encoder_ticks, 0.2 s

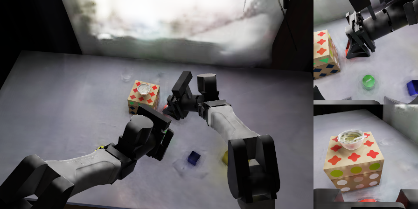R joints 18 149 116 -8 -47 -30, 550 50 11, 26 86 -44, 95 -30 -3, 31. L joints -26 98 47 18 0 0, 394 62 57, 75 -36 -55, -43 -90 0, 60. Camera -4 2 834, 57 9 -82, 17 -99 1
2258,3743,3371,1962,1512,1706,31,1755,3165,2581,2252,2047,2048,60

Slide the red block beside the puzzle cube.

2262,3751,3382,1962,1510,1702,58,1755,3165,2581,2252,2047,2048,61
